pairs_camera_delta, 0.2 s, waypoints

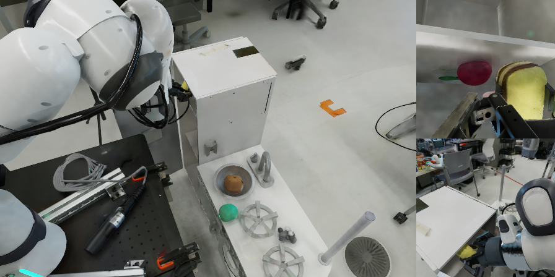R -81 -179 1101, 58 -4 81, -68 -58 46, 44. Camera 1029, 0 -62 -78

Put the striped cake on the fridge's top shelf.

position x=+12 y=-7 z=+22 rotation rx=-0.8 ry=-1.4 rz=-1.0 grip=-39
